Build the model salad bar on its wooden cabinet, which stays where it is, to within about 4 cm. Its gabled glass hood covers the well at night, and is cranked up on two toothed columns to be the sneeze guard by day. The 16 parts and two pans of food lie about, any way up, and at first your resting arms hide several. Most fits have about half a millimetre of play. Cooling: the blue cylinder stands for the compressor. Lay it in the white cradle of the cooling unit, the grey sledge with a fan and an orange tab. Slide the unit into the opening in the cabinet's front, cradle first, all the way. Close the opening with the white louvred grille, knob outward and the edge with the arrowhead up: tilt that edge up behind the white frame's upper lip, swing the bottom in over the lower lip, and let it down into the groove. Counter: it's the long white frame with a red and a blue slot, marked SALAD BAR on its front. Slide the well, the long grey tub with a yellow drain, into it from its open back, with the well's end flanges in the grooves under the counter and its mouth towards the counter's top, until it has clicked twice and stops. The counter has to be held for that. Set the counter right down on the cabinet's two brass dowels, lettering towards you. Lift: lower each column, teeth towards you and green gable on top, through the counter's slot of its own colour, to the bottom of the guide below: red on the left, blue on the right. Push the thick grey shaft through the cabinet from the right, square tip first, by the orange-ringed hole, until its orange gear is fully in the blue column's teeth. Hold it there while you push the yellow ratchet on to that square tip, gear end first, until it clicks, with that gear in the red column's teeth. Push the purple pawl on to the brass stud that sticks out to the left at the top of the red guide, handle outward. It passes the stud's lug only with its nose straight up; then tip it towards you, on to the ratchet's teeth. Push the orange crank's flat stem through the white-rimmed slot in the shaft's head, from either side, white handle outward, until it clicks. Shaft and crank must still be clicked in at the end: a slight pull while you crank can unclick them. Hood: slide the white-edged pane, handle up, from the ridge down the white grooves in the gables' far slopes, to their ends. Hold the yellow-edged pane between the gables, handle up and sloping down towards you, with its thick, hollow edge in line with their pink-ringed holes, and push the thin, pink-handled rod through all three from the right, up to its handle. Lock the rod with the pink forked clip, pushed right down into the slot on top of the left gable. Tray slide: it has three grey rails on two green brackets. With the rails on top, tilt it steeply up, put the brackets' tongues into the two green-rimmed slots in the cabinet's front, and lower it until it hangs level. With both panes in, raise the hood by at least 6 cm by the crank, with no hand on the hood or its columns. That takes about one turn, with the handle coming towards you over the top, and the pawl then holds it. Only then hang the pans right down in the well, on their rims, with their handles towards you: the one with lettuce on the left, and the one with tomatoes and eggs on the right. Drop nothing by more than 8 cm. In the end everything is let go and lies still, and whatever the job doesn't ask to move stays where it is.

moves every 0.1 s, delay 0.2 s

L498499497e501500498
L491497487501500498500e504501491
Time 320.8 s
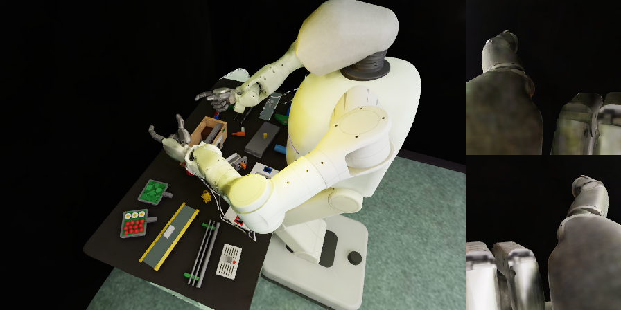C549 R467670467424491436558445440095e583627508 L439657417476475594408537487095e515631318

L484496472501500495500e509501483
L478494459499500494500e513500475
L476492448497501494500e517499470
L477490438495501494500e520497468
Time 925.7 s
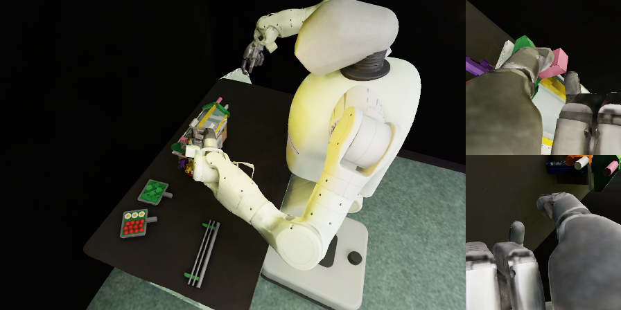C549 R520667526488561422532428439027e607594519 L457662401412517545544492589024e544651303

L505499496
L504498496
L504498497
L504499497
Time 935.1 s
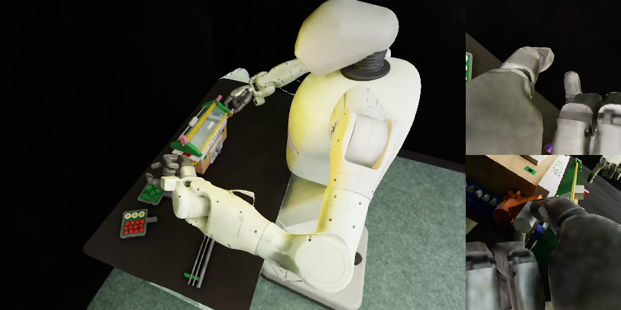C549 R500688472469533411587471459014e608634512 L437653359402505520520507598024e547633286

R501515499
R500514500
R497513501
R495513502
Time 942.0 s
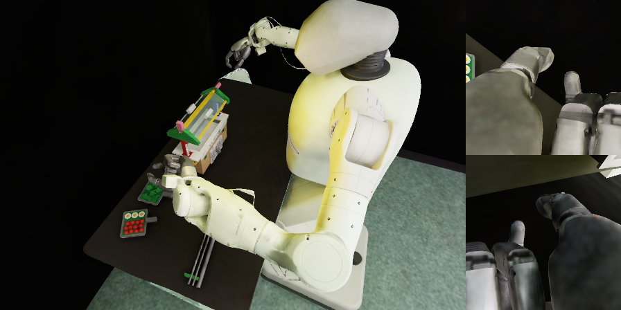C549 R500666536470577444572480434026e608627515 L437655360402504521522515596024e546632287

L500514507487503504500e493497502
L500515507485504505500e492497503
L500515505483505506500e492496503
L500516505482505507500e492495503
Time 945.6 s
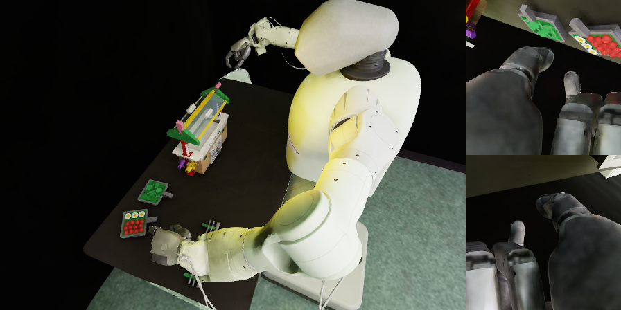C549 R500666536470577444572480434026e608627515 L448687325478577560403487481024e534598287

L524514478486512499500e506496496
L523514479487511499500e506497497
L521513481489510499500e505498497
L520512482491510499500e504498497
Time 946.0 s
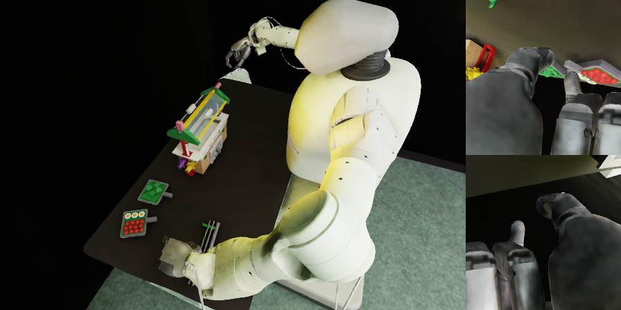C549 R500666536470577444572480434026e608627515 L459694315489588545401486503024e537596285

L520511483492509498500e504499498
L518510484492507498500e504498498
L515508487493506498500e504499498
L513507489495506498500e503500498
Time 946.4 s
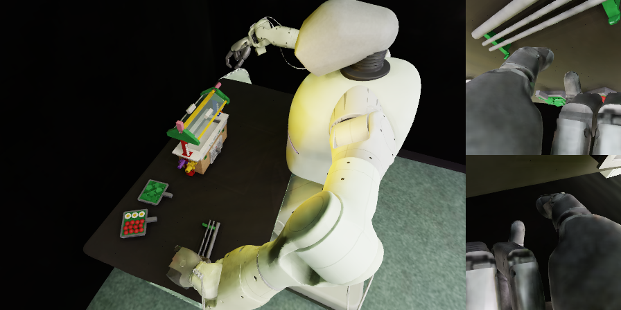C549 R500666536470577444572480434026e608627515 L468699308497594533402490519024e539595284

L511506491496504499500e502500499
L508504494497503499500e502499499
L504502497e501500499
L502501499e500500500
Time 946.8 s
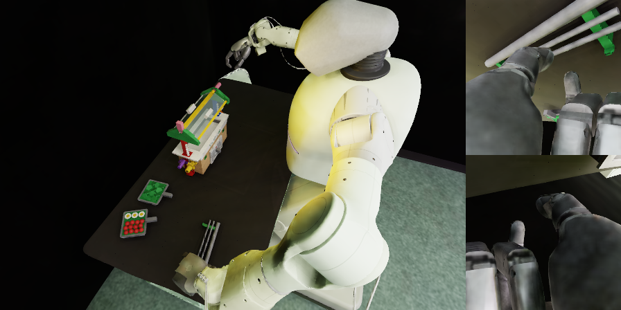C549 R500666536470577444572480434026e608627515 L473702303501596526404494527024e540595283

hold
hold
hold
hold
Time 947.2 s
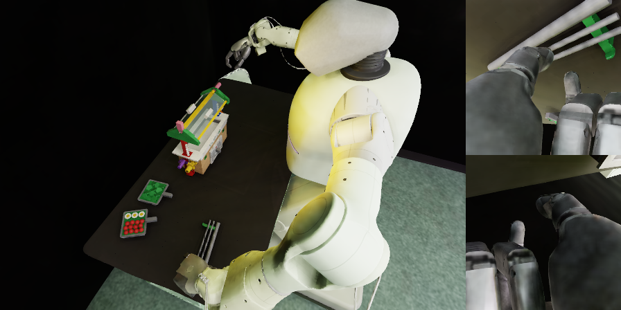C549 R500666536470577444572480434026e608627515 L474702303502597526404495528024e540595283

L500500500500500500533
L500500500500500500533
L500500500500500500517
hold
hold
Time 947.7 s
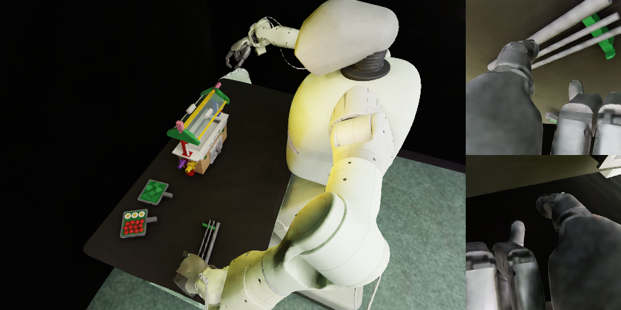C549 R500666536470577444572480434026e608627515 L474702303502597526404494528055e540595283

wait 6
L500505500
L500509500
L501510500
L501509501e499507500
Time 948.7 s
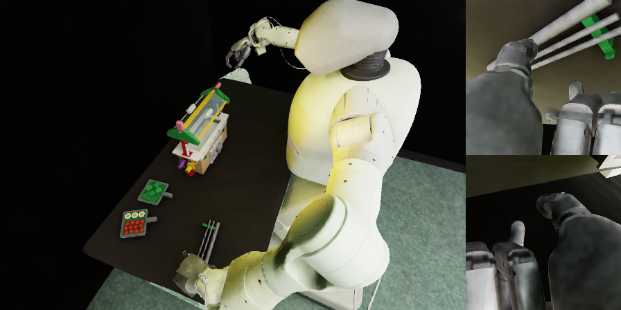C549 R500666536470577444572480434026e608627515 L474703303502597526404494528056e541596283

L501509501e499507500
L501508500
L501506499
L501505500
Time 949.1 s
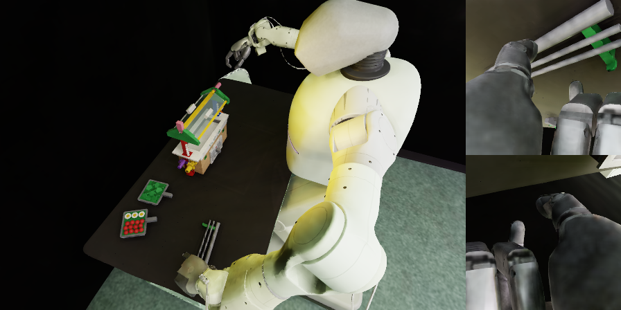C549 R500666536470577444572480434026e608627515 L474707304502597526404494528056e541600282

L501505500
L501505500
L501505500
L501505500
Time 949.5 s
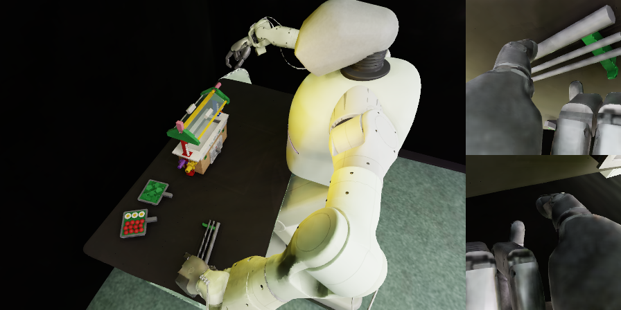C549 R500666536470577444572480434026e608627515 L474709304502597526404494528056e542603281

L500504501
L500504501
L500503500
L500503500
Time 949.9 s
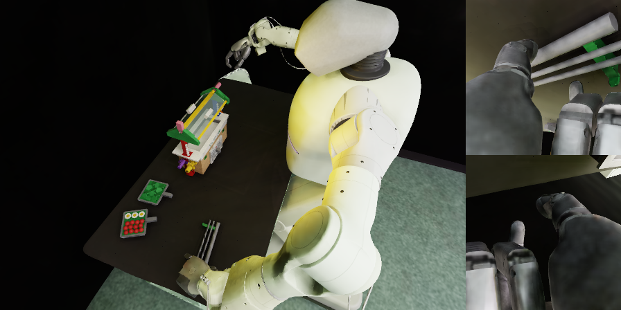C549 R500666536470577444572480434026e608627515 L474711304502597526404494528056e541603282

L500503501
L501503501
L500503500
L500503500
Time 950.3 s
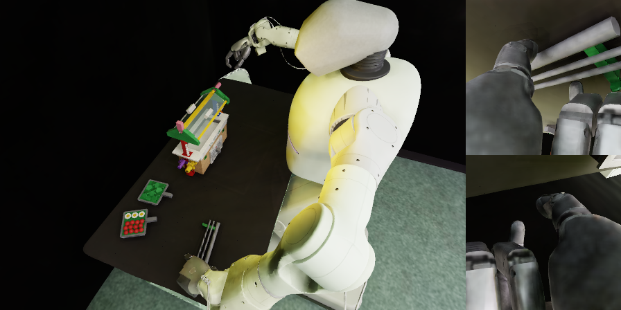C549 R500666536470577444572480434026e608627515 L474712304502597526404495528056e539603283

L500502502500500500488
L500500503500500500488
L500500503500500500495
L500500501500500500484
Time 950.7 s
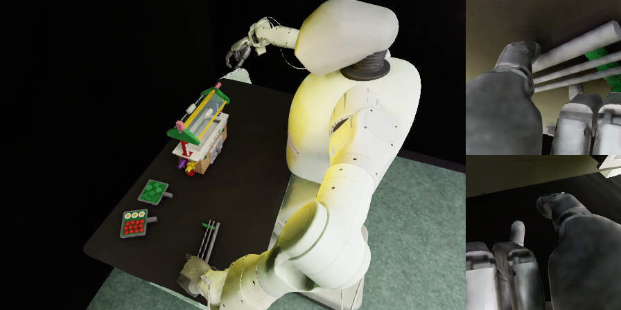C549 R500666536470577444572480434026e608627515 L474713305502597526404494528048e537603284

L500500500500500500483
L500500500500500500493
L500500500500500500493
L500500500500500500493
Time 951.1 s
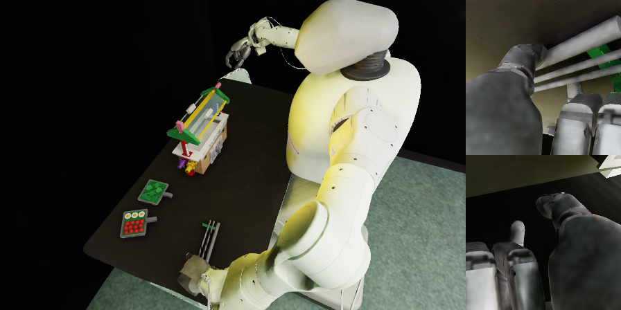C549 R500666536470577444572480434026e608627515 L474713305502597526404494528038e538603284

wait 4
L500496500
L500493500
L496480503501499501490
L494469507
L482460525506497504490
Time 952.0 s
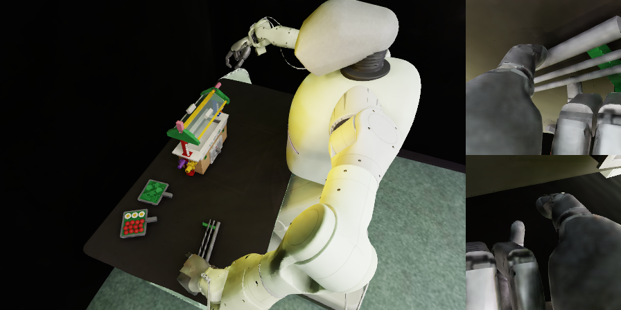C549 R500666536470577444572480434026e608627515 L474711305502597525404495528038e539602283

L473458533509496505490e484470513
L476463536510496504490e485477513
L479465538509497504490
L479464538509497504490
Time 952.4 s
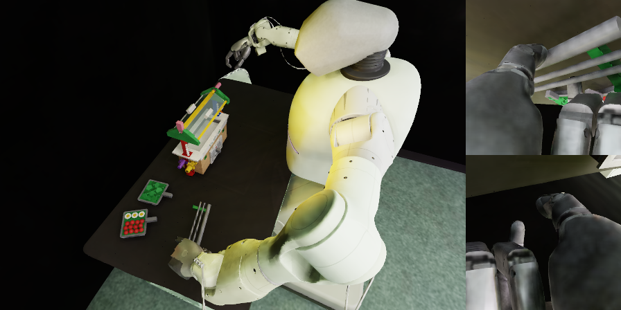C549 R500666536470577444572480434026e608627515 L467696316496594535403488522038e539593284

L480463538510497503490
L483463539511497502490e492483511
L485462539511497502490e490481513
L488462540510498501490
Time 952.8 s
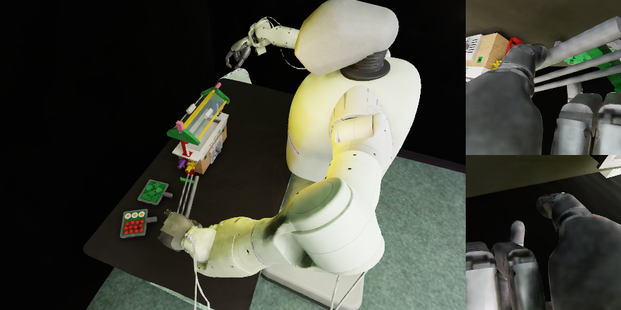C549 R500666536470577444572480434026e608627515 L458680332490587548403480515038e537588287

L489461540510499501490
L492464537509499501490
L495466534509499500490e497488508
L498467534509500500490e497487508
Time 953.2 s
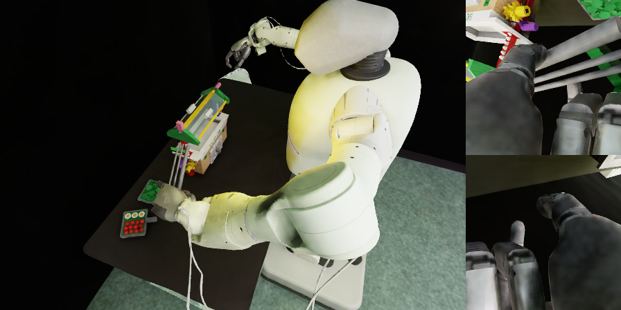C549 R500666536470577444572480434026e608627515 L453664349487578561403477508038e535582290

L500467534509501500490
L502466535509501499490
L504465537509501498490
L508464538510502498490
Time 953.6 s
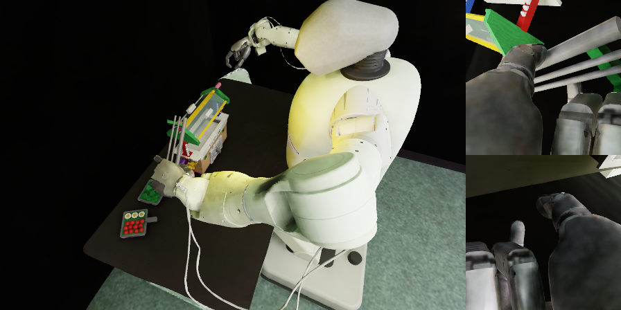C549 R500666536470577444572480434026e608627515 L453650364487569571403477505038e535578292

L511463540510503498490
L515464540509504497490
L519466539509504497490
L524468539509505496490
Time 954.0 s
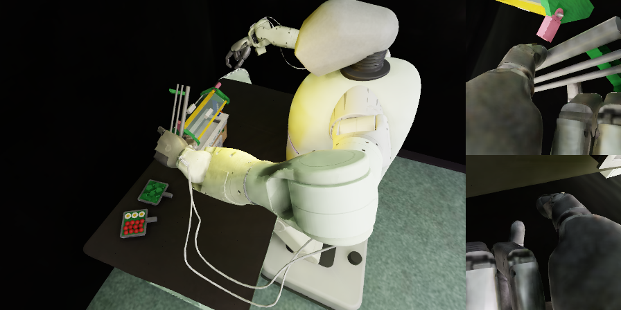C549 R500666536470577444572480434026e608627515 L457634381492558581402479505038e535576293

L527470539508506496490
L516484522504504498490e499508496
L504497505e500511494
hold
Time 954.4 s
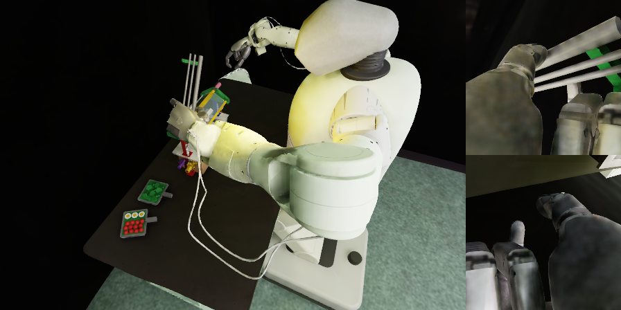C549 R500666536470577444572480434026e608627515 L466621397501548588402483510038e535575294

hold
hold
R497497497e499499500
R489487490500498504500e497497501
R478474479499496508500e494494502
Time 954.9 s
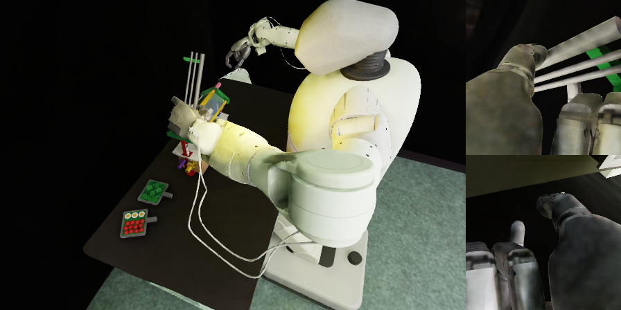C549 R500666535470577444572480434026e607627515 L467621398502548588402484511038e535577293

R469460468498495512500e491491502
R465448458498494515500e490487503
R465440448497492516500e488484504
R468433440495492517500e487480504
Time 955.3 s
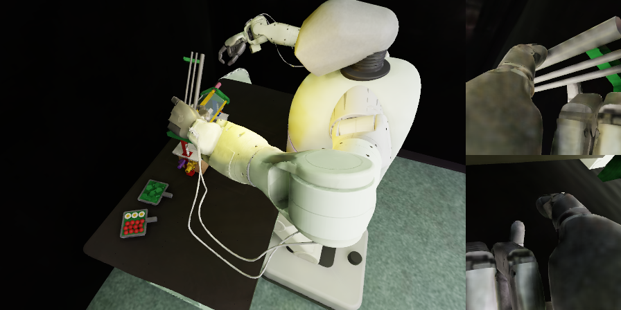C549 R490653524463571440579489439026e604624516 L466621398502548588402484511038e535577293

R473429432494491517500e487477503
R481428429493491515500e488475503
R491430426491492513500e490472502
R500437426489492510500e493470502
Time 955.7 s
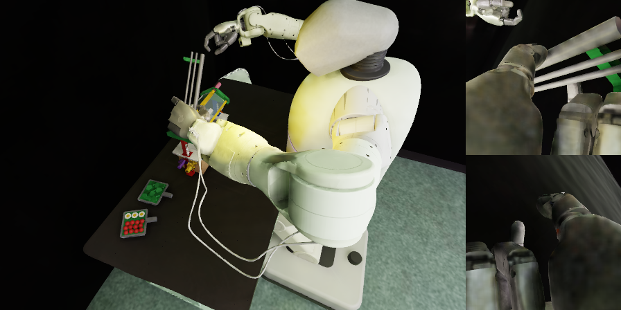C549 R477624496456555429587505450026e599615517 L466621398502548588402484511038e535577293

R508445429488493507500e495469501
R514454434488495503500e498469500
R518464442489497500500e501469499
R520474450489498497500e503469498
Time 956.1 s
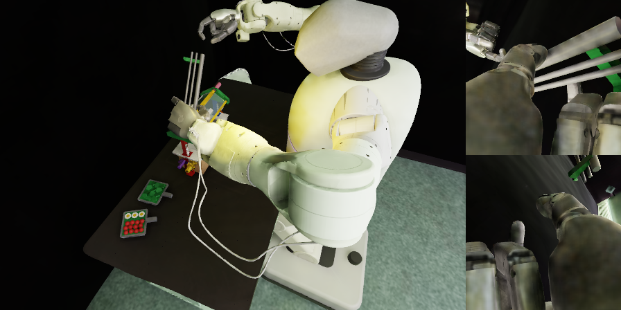C549 R478599464459536416591508459026e596602517 L466621398502548588402484511038e535577293

R522484458489500494500e506471498
R522492466490503492500e508473497
R520498475492504491500e510476497
R519503481493505490500e510479496
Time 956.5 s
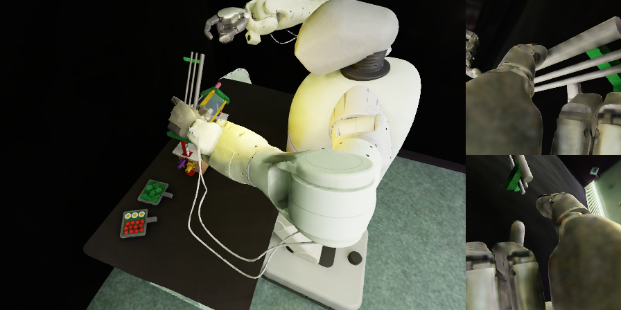C549 R487589443462524410591495460026e598590517 L466621398502548588402484511038e535577293

R517507487494505490500e510482496
R514509492495505492500e510485497
R512508495496505493500e508488497
R509507497497504494500e507492498
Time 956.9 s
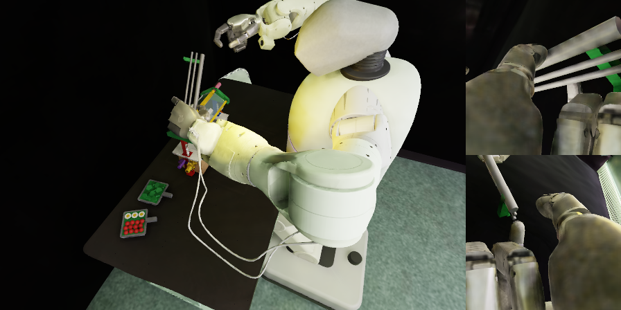C549 R495591436459520411586477455026e602581515 L466621398502548588402484511038e535577293

R505504499499503497500e504496499
Re502499500
hold
hold
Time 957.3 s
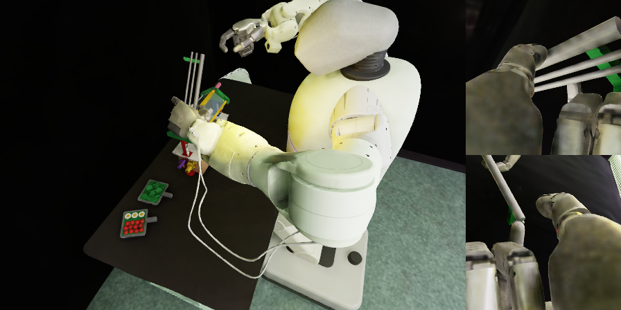C549 R498594434456520412582470452026e604578514 L466621398502548588402484511038e535577293

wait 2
R496502499500500499500e496498499
R487507495502501497500e484492495
R477514488504501495500e471486489
R470519481506501493500e460482483
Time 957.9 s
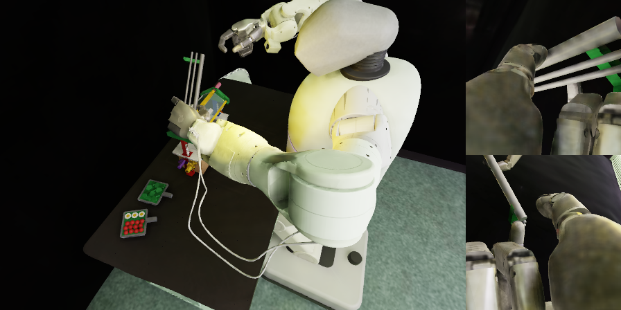C549 R497594434456521413582469451026e602577513 L466621398502548588402484511038e535577293

R467522475507502492500e454482477
R469523470507501493500e454484473
R474522469506501494500e458488472
R481519473504501495500e467493476
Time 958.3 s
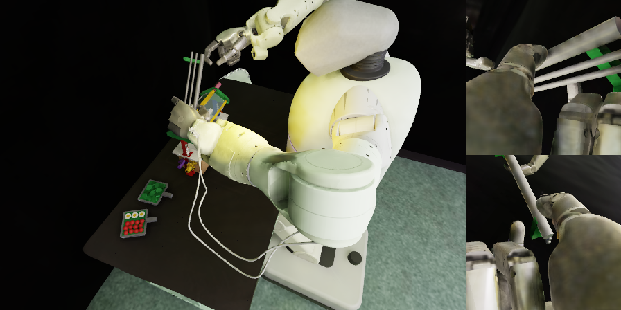C549 R484602426456533416577466446026e586571506 L466621398502548588402484511038e535577293

R489512482502500497500e480496485
R496505493e492499494
hold
hold
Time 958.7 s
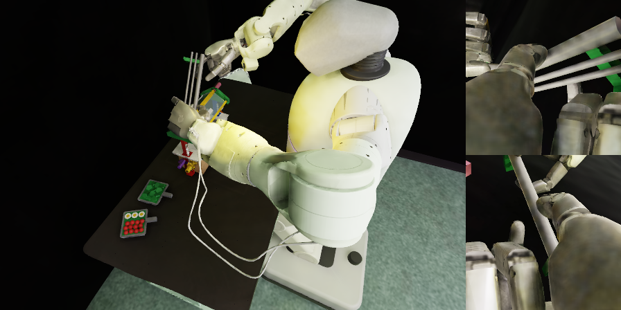C549 R477608417457540419575464444026e575568498 L466621398502548588402484511038e535577293

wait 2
R498502496
R496505492
R496506491500499501500
R497505492e495492490
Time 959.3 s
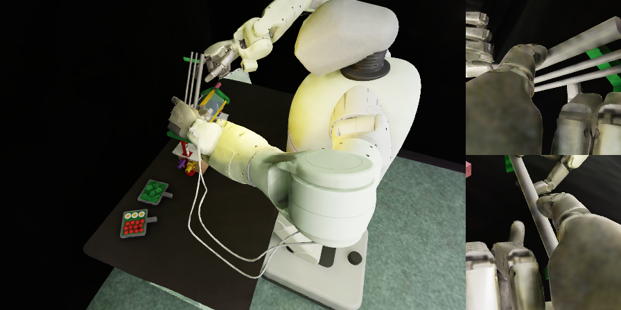C549 R476609416457540419574464443026e573567497 L466621398502548588402484511038e535577293

R497504493e496490489
R497502494
R498503495
R499503496
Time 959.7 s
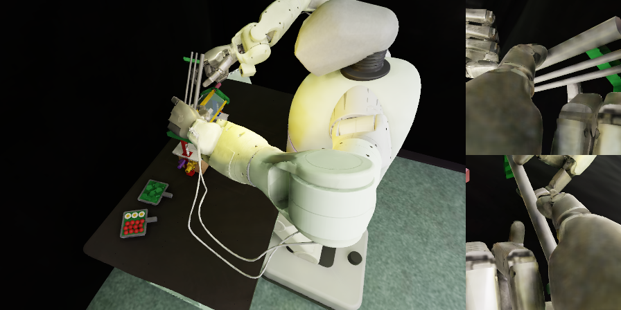C549 R475611413458539418575465444026e571566494 L466621398502548588402484511038e535577293

R498502496
R498502495
R498502495e498494493
R498501496e498493492
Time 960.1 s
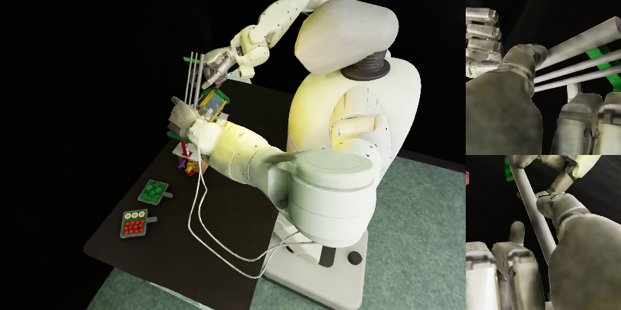C549 R474612411458539418575465444026e569566492 L466621398502548588402484511038e535577293

R499501496
R499502497
R498501497
R498501497
